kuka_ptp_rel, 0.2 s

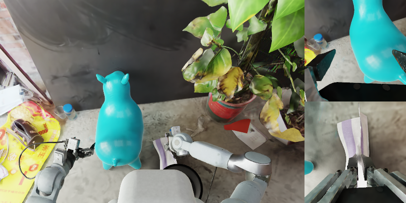R joints -14 56 -59 82 112 -27 42, 469 -84 106, 23 16 -96, 14 -98 -13, 9. L joints 105 -44 -58 -127 -46 36 8, 417 329 388, 77 -23 -59, -28 -96 0, 101. Camera -39 3 1566, 49 0 -87, -1 -100 -1

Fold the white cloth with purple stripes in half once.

R: PTP_REL {A1 -0.75, A2 2.66, A3 -0.90, A4 -3.15, A5 -0.98, A6 1.06, A7 -2.91}
R: GRIP(0.0)
